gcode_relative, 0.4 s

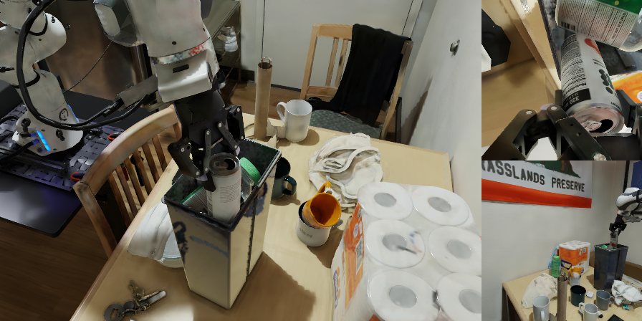R 706 -318 434, 31 -13 -94, 34 94 -2, 58. Camera 871 -717 891, -23 68 -70, 95 33 1

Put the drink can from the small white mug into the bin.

G91 G1 X-0.2 Y0.4 Z0.2 A0.0 B0.0 C0.0 S60.1
